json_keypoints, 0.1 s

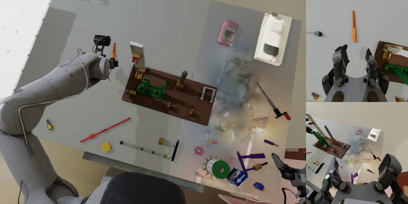R 353 -448 320, 89 37 -26, 38 -92 2, 121. L 581 309 91, 47 7 -88, 18 -98 1, 51. Camera 242 4 1031, 21 6 -98, 26 -97 0
{"right": {"points": [246.2, -491.5, 351.7, 326.3, -382.7, 318.8, 380.4, -512.5, 321.7]}, "left": {"points": [523.6, 300.0, 196.1, 586.9, 273.8, 91.3, 574.2, 344.1, 90.4]}}

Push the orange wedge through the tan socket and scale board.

{"left": {"points": [530.1, 302.8, 186.7, 590.5, 277.0, 80.3, 578.1, 346.2, 79.7]}}
